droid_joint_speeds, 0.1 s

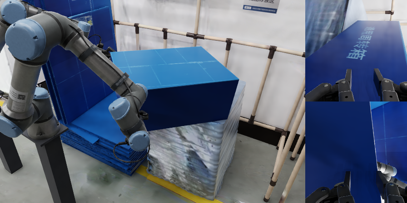R joints -161 -117 -104 -109 151 26, 234 -674 791, 68 69 -24, -71 70 0, 40. L joints -113 -130 -75 -178 -56 101, 619 -261 804, 48 -81 -32, 19 -27 95, 35. Camera -507 -1305 1463, 70 48 -54, 57 -82 1

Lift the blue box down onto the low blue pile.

[0.03, -0.06, 0.05, 0.10, 0.02, 0.09, 0.07, -0.05, -0.05, 0.09, 0.07, -0.16, -0.17, 0.59]
